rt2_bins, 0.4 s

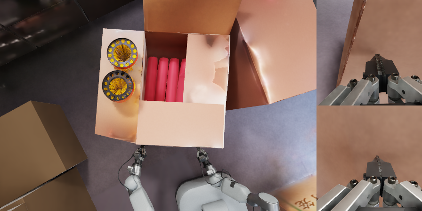R 468 21 392, 94 16 -30, 26 -91 32, 0. L 587 406 474, 76 -42 -49, -26 -89 37, 0. Camera 723 268 1794, 8 -2 -100, -24 -97 0

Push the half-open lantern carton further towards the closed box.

0 140 133 139 127 129 127 255 139 127 140 128 127 141 255
